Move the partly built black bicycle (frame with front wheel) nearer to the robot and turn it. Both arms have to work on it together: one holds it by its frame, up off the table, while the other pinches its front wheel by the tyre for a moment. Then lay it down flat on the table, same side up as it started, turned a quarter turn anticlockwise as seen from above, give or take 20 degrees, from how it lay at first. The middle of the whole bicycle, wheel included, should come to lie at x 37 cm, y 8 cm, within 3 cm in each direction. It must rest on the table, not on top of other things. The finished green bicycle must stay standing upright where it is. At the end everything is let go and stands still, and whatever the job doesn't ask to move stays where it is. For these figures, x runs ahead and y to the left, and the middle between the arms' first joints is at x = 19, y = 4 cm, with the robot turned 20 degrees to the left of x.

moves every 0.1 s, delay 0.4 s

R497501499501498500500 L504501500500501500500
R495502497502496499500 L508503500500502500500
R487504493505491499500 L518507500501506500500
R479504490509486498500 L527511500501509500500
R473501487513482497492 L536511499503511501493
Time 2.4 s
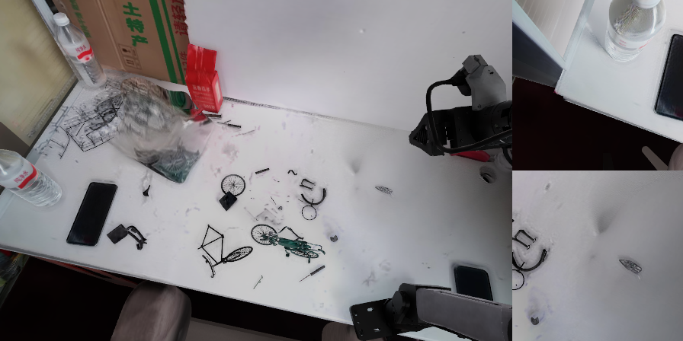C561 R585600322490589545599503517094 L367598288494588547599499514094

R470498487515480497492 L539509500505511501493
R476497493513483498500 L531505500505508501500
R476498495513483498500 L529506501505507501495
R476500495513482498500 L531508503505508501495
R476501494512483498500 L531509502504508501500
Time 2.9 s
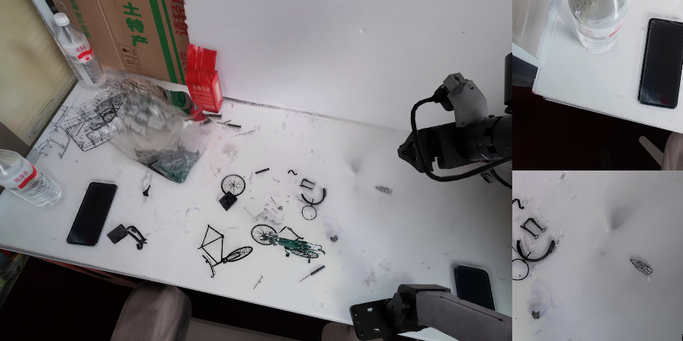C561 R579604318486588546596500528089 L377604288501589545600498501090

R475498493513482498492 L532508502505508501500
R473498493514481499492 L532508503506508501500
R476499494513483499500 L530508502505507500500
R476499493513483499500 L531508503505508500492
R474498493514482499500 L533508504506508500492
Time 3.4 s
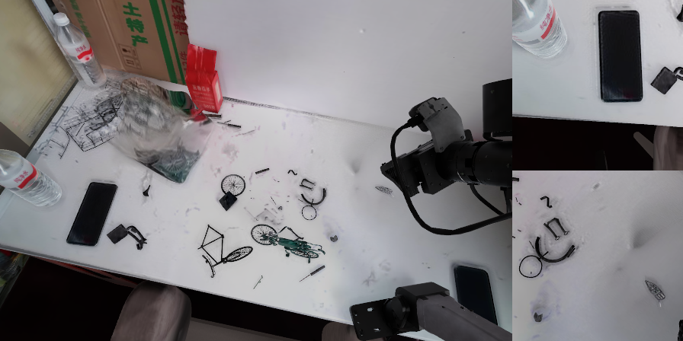C561 R571607314479583552588493547085 L392609288509588546599498484083

R476498494513483498500 L531507504506508500495
R476498493514484498492 L532508504506508500495
R476498494515484498492 L533507505506508499500
R478499494514485499500 L532507505506507499500
R479498495514485499500 L533509506505508499500
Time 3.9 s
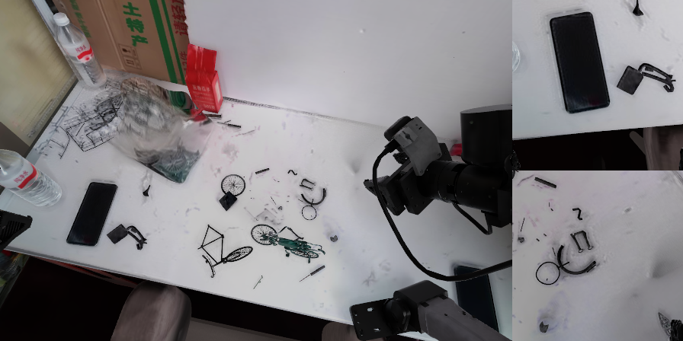C561 R561610309468578554575486565079 L407615288517588544595498468076

R477497496515485499500 L536512507505509500500
R478497495514485499500 L533513508504508500500
R477497495514485499492 L535514507503509500492
R477496495515485499492 L537513508504509500492
R478497495514486499500 L535512507504508500495
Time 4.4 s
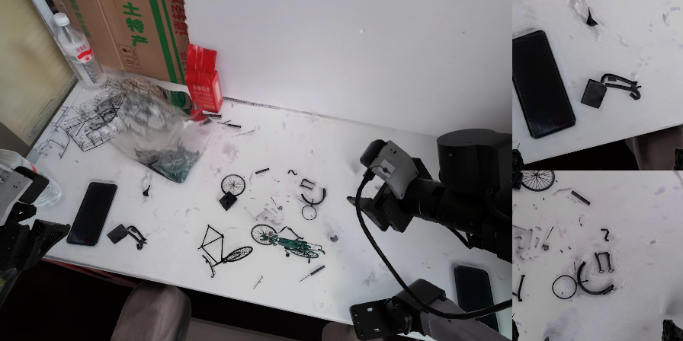C561 R552614304458573554559477578072 L421619288525586544589499453072

R478497495515485499500 L537514506504509500495
R477496495515485500500 L537514507504510500495
R478496495514485501500 L535513507504509500500
R476496494514485501493 L537514506504511500500
R475495494515484501493 L539514505504512499500
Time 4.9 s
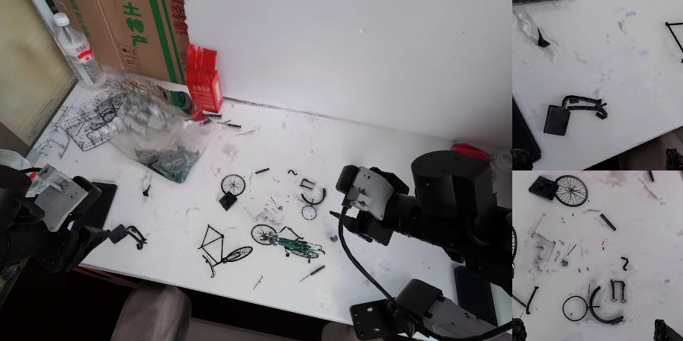C561 R543617299449569551540466585064 L436625289531586541580499440063

R475495493514485501500 L537513505504512499500
R475495494514485501495 L540514504504513499492
R474495493515484501495 L543513504504514499492
R476496494514485501500 L541510503504513498495
R474498494513484501500 L542511504503513498500
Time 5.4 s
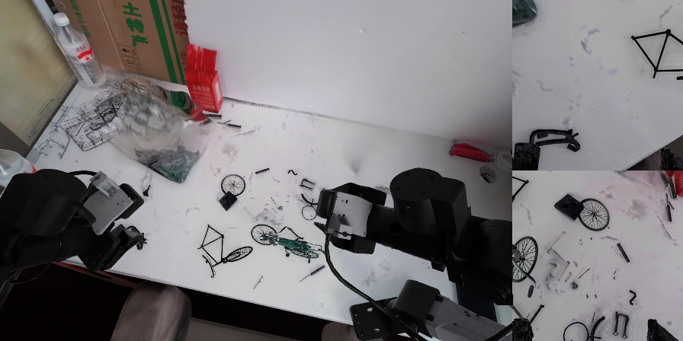C561 R534620295441566547520456588058 L450631290536585538571500430060

R473499493513484501500 L544510505503513497500
R473498493512484501500 L542508506503512497500
R467503490510483499494 L537515506501510499500
R463504489508483498494 L530520506499508501500
R461506487506484497500 L526521506498507501500
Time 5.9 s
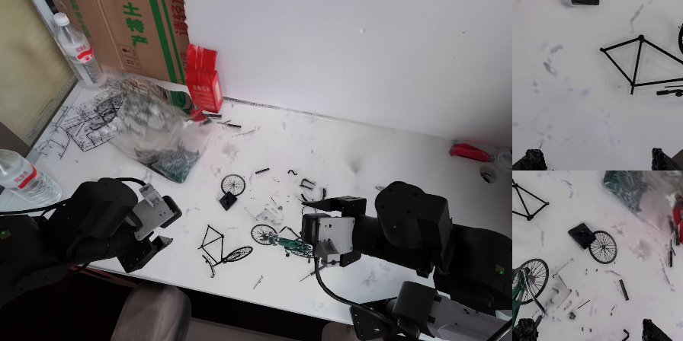C561 R526622290433561542502445584053 L462641290538586532561503421052

R465504489504487497500 L522520505497505501500
R469498492502490499500 L518514503498504500500
R472489495502492502500 L517509503498504500500
R473484496502493504500 L515506502499504499500
R476485495502494504500 L514505502499503499500
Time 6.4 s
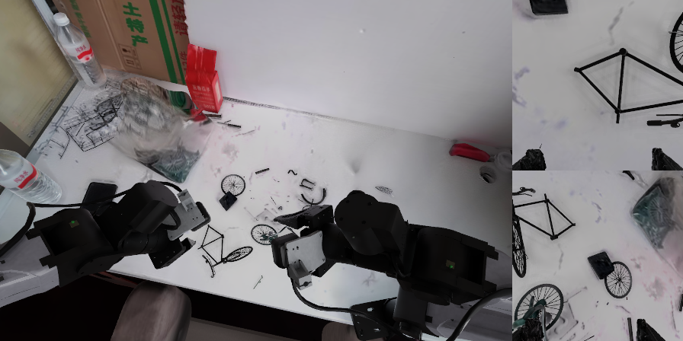C561 R515629286431566531480442579048 L471652292536589526554503416052

R478486495501494504500 L512505500499503499500
R480486496501495504500 L512504501499503499500
R481486496501495504500 L513503501499503499500
R481487495501495504500 L513503501499503499500
R481487495500495503500 L512503501499503499500
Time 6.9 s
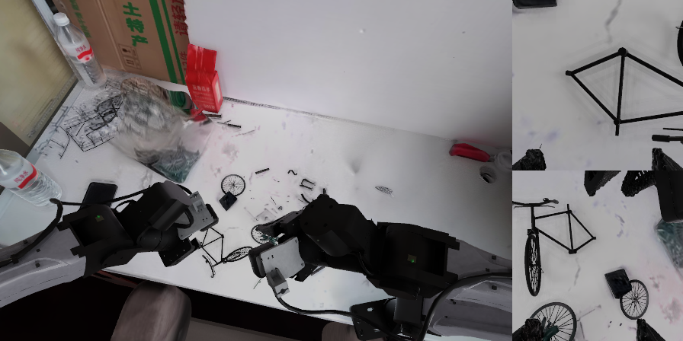C561 R509633284434571526471444578048 L473658293534591523553502415052

R483486496500495504500 L511502499499503499500
R486485497501496505500 L510500499499503499500
R489486496501496505500 L510497499500503498500
R489486496501496505500 L510497499500503498500
R489486496501496505500 L509497499500502498500
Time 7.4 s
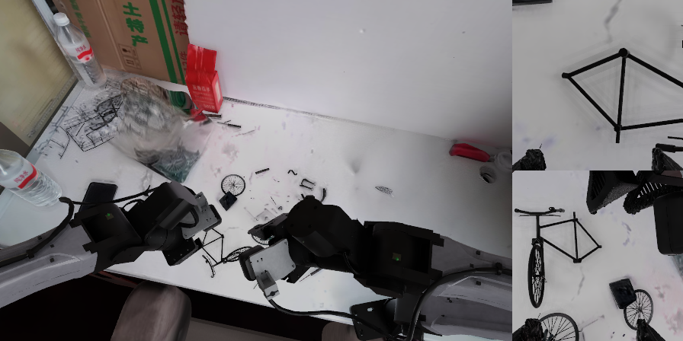C561 R505634283435572524467446577048 L474661294532592522552502415052

R490486496501496505500 L509497499500502498500
R490487497500497505500 L508498499
R493490498500498504500 L506499499
R496495498 L503500500
R498499499
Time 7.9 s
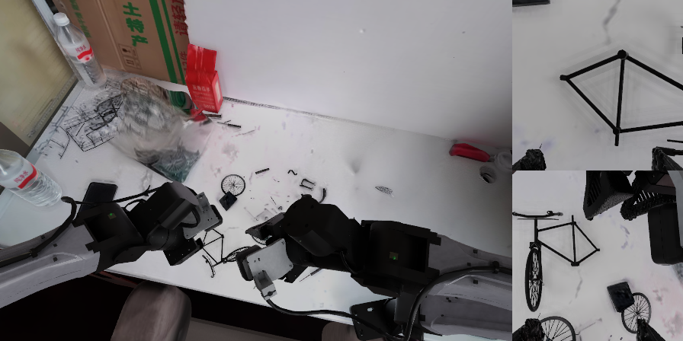C561 R504634283435572523467445577048 L474661294533592521552502415052

hold
hold
hold
L503503501500501501490
L507507502499501501490
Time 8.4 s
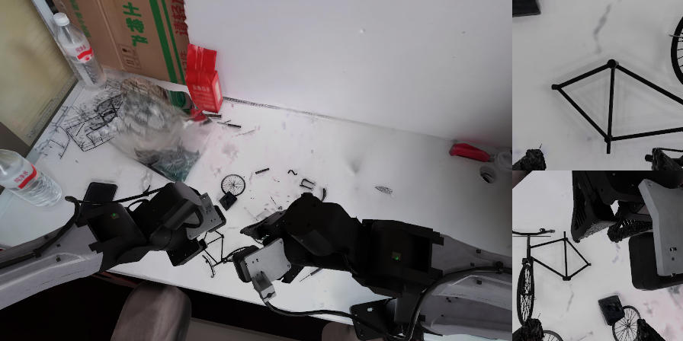C561 R502631282431569522467443576048 L476660293534592521551501414052

L515516503498502502478
L519522502498503503483
L516519500498502503491
L510519499498502503495
L505517500498501503500
L502514502498500502500
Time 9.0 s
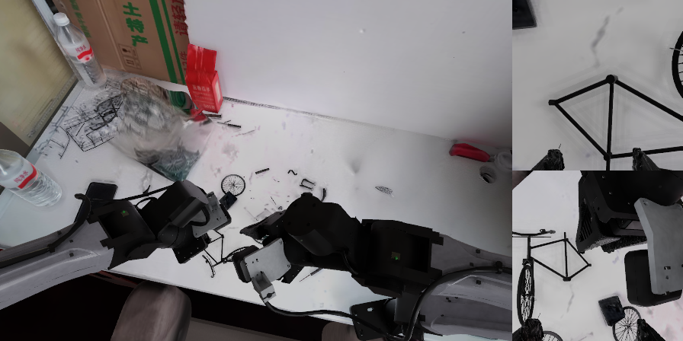C561 R502631282431569522467443576048 L480663295534592520550501413030

L500515501498500503500
L498513500498500503500
L498512500498499503500
L497509499
L497509499
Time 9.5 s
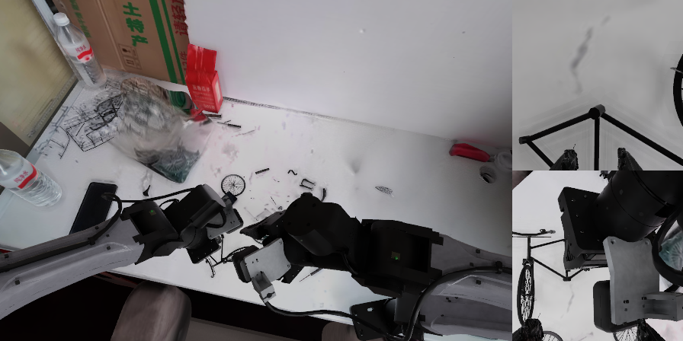C561 R502631282431569522467444576048 L484670295531594516548500412021

L497509499498499502500
L497511500498499503500
L497512500498499503500
L496509499498499502500
L495506499
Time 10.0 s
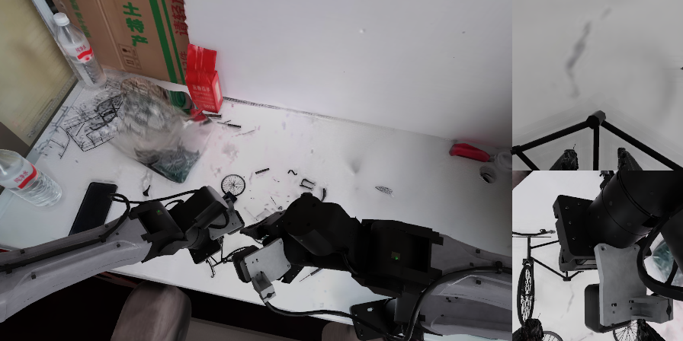C561 R502631282431569522467444576048 L484674295529594515547499412021

L496503499
L495503499
L495503499
L495503499
L496503499
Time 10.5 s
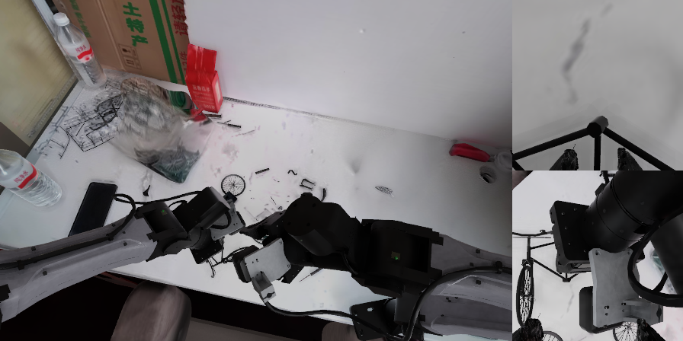C561 R502631282431569522467444576048 L484676295528595514547499412021

L496503498
L496503498
L496503498
L497503498
L497503497
L497503498
L497503498
L497503498
L497503498
L497503498
L497503498
L498502498
L498501499
hold
hold
L499500500500500501479
L500500500500500501479
L500500500500500500493
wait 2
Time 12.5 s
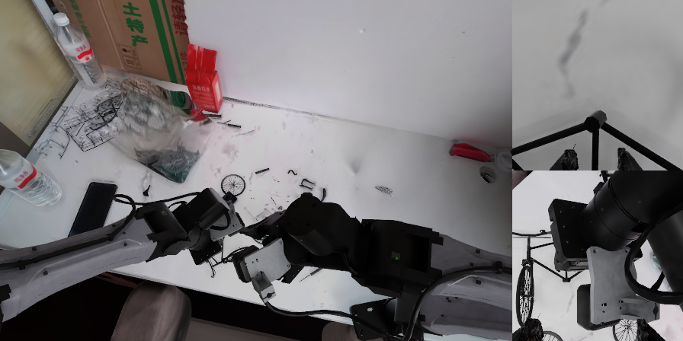C561 R502631282431569522467444576048 L484677295527595513547499412014

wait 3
L500496501
L501492501501500499499
L501480501503500497499
L502468501505500495499
L494453501504500496499
L487437501503500497499
L478427501502499498499
L470424502501498499499
L479439504
L489457502502501498499
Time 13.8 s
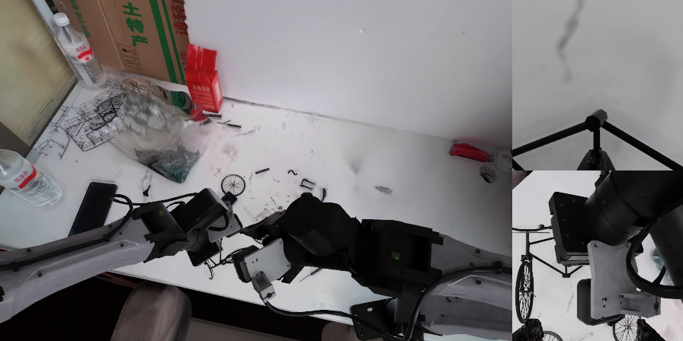C561 R502631282431569522467444576048 L482675293526596512547498412002

L498472500503502497499
L502477501503502497499
L504476502504502496499
L505476503504502495499
L505476504504502495499
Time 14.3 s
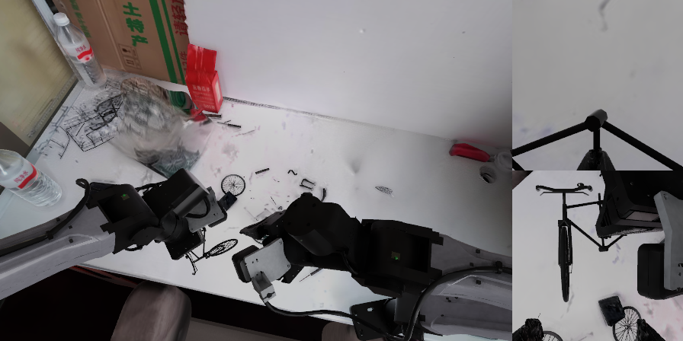C561 R502631282431569522467444576048 L474660293523597512551498414002

L506478504504501495499
L504486504503501496499
L502496502
L500503501
L500504501
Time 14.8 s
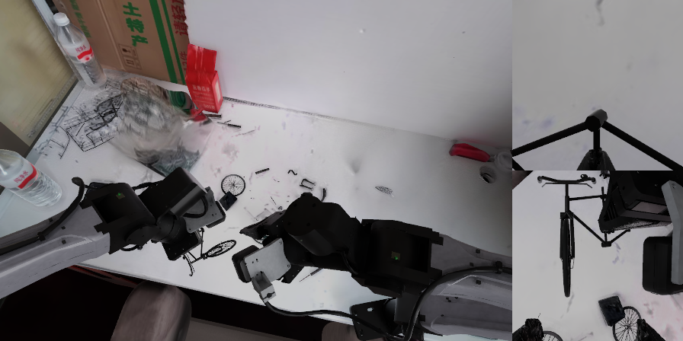C561 R502631282431569522467444576048 L473656293524596512550498413002

L500504501
L500504501
L500504501
L500504501
L500504501
L500504501
L500504501
L500504500
L499504500
L499504499
L499504499
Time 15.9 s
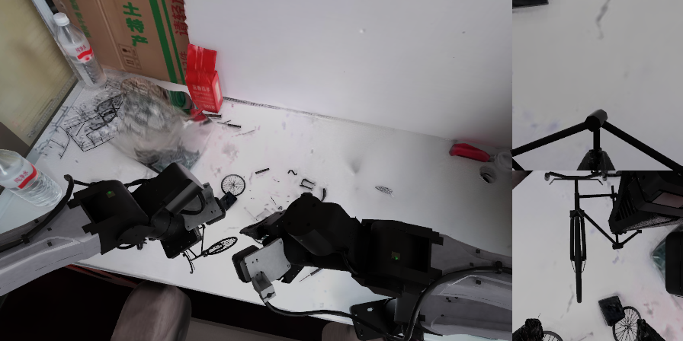C561 R502631282431569522467443576048 L474653294527595514549499413002

L499504499
L499504499
R498503499499500498500 L499504499
R495505499499499497500 L499503499
R489511499498498495500 L499503499
R485512499498498495500 L500502500
R485507498499498496500 L500502500
R487505498499498497500
R488501500499499498500
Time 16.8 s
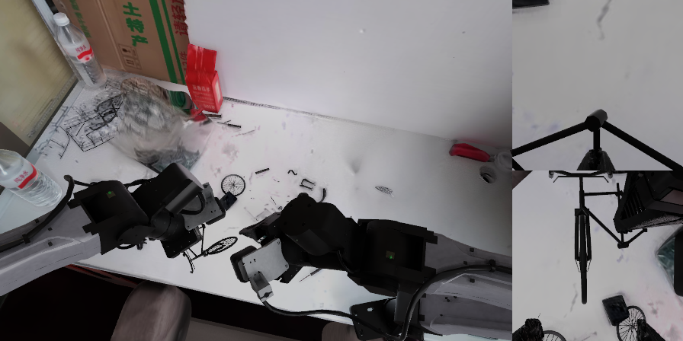C561 R501633282433571521465445576048 L474653294527595514549499413002

R489502501
R492501500
R493501500500499499500
R492500500500499499500
R491501500
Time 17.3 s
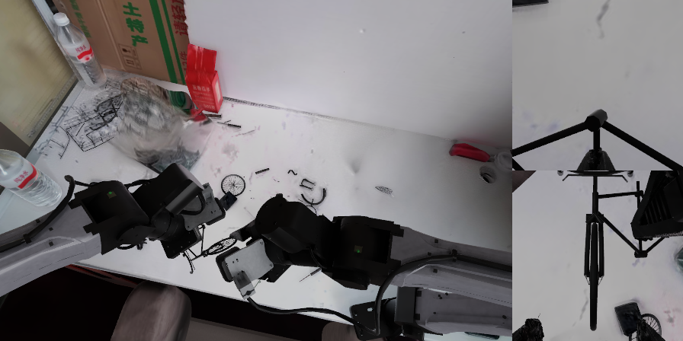C561 R497639282438576518461450577048 L474654294527595514549499413002

R491501500499499499500
R492499500
R492497500
R494495499
R495494499
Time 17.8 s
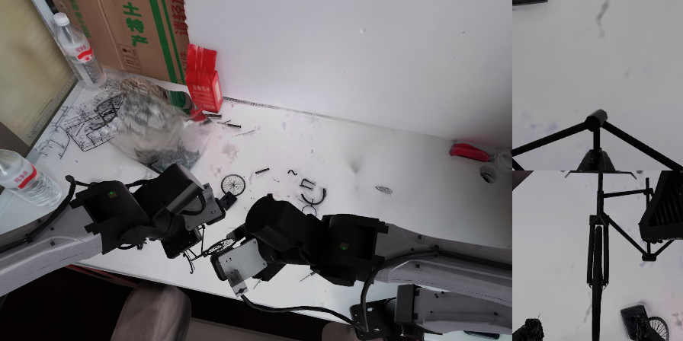C561 R496642283441579517459452578048 L474654294527595513549499413002

R495494499
R495494499
R496496499
R497498498
R498500498
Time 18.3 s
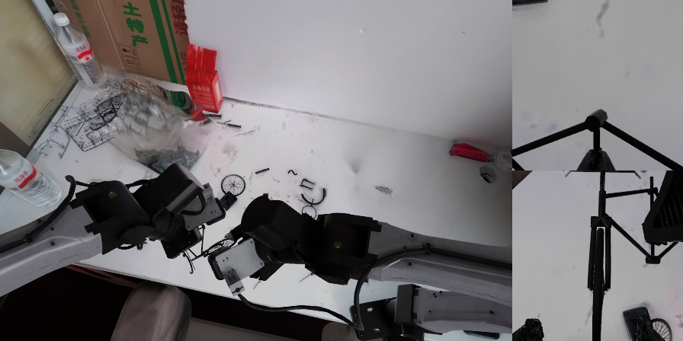C561 R495643283441579517459453578048 L474654294527595513549499413002

R499500498
hold
hold
hold
hold
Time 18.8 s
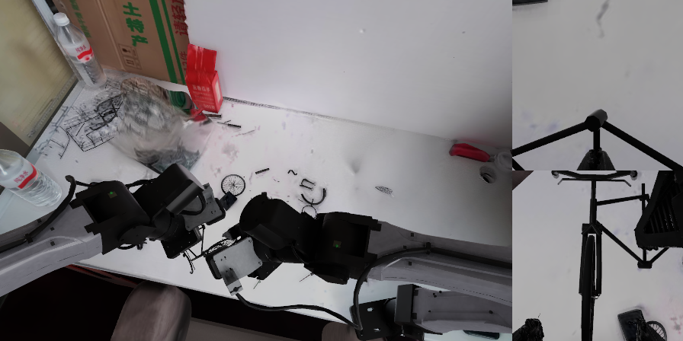C561 R494641283441579517459452578048 L474654294527595513549499413002

R500499499500500500460
R500499499500500500460
R500499499500500500472
R500500500500500500494
hold
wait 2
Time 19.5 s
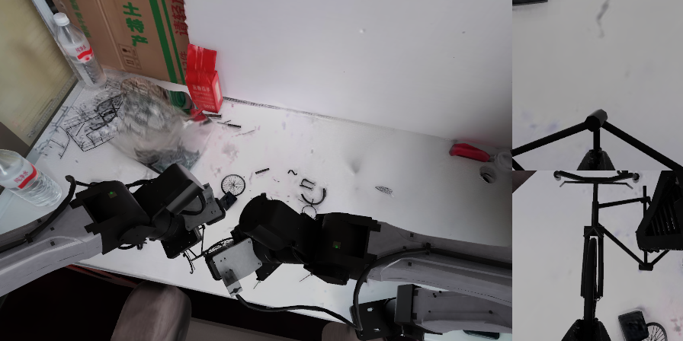C561 R494642283441579517458452577005 L474654294527595513549499413002

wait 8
R500500500500500500537
R500500500500500500537
R500500500500500500525
hold
hold
hold
hold
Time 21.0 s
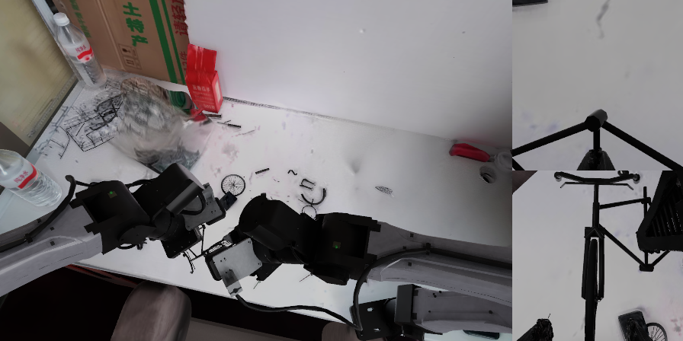C561 R494641283441579517458452577039 L474654294527595513549499413002

R503496499
R506492499501500502500
R514481496502500506508
R523470494504501510508
R533465491505501513527 L500500499500498500499
R538470489505501514523 L500501499500497500499
R536480490504501511512 L500501499500496500499
R534485491504501510519 L500502497500491500499
R533484492504502511519 L500504496500486500499
R528491494504502508516 L500506494500480499499
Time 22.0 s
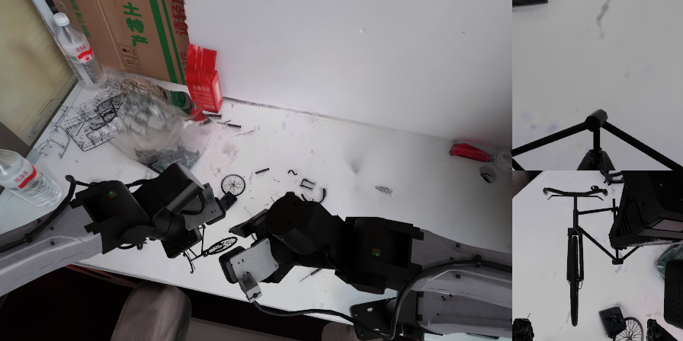C561 R499630281431569520465444575063 L474654294527595513549499413002

R523495496503502506506 L500508492501476499499
R514505499 L498509490501473500499
R509513501 L497506492501471499499
R507514502499502497500 L498503494502470498499
R506514502499502497500 L496503495502469498499
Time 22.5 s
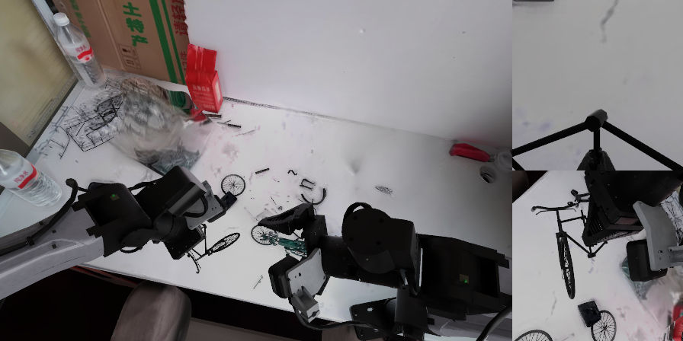C561 R510619277419554524477434571092 L475655293526595515560496420002

R506513502500502497500 L496503494503469499499
R506513501500501497500 L495504494503469499499
R505510501 L495505494503469499499
R504505502 L493508494502469500499
R503501501 L492510494502469500499
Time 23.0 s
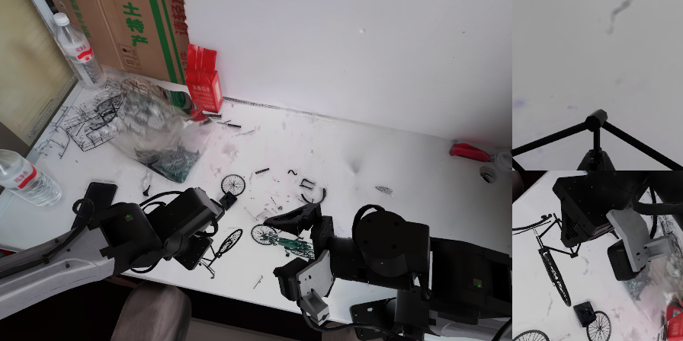C561 R512618277418552524478433571093 L476658289521596521582494442002

R502500502 L491512493501469501499
R501501501 L490514493501469502499
L490514492500469503499
L490511492501469503499
L491508493501469503499
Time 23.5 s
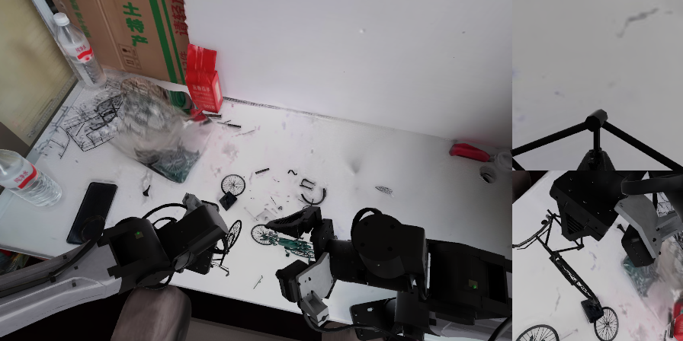C561 R513621276419554524477433571093 L478658286517595528596491473002

L491505494502469503499
L490506493502469503499
L488507492502469504499
L486508491501470504499
L486516493501475507499
